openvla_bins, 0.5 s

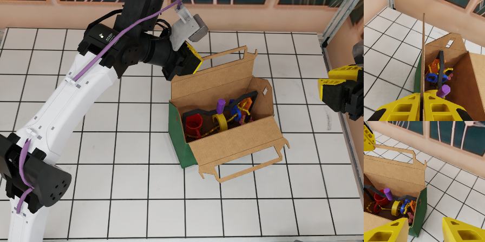R 287 -81 609, -56 -43 71, 79 -53 31, 30. L 35 -135 701, 79 7 61, 36 75 -56, 3. Camera 859, 5 -44 -90

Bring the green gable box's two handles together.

128 128 128 128 128 128 83 140 161 120 140 124 132 0
